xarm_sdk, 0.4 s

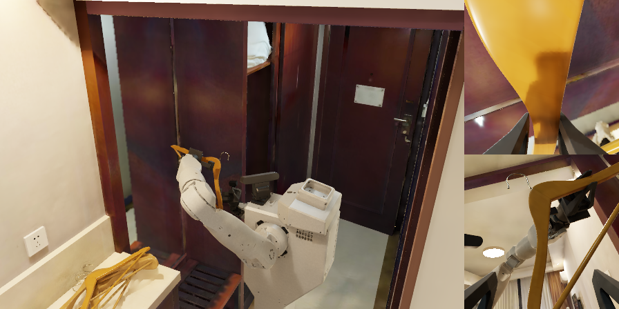R 370 -149 186, 5 55 84, 97 17 -17, 84. L 486 -75 377, 31 -91 -26, 16 32 -94, 25. Base. Head -43 18. Camera -534 1448 1196, 43 -81 -40, -88 -47 0
right.set_servo_cartesian([369.7, -149.4, 185.7, -11.4, -31.5, -74.0])
right.set_gripper_position(798)
left.set_servo_cartesian([486.1, -75.1, 377.1, -105.4, 14.1, -165.0])
left.set_gripper_position(237)
base.move(0.0, 0.0, 0.0)
head.move(-43.2, 17.9)

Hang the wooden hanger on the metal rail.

right.set_servo_cartesian([363.9, -90.7, 221.0, -13.4, -31.4, -73.7])
right.set_gripper_position(534)
left.set_servo_cartesian([486.0, -75.2, 377.3, -105.3, 14.2, -165.0])
left.set_gripper_position(0)
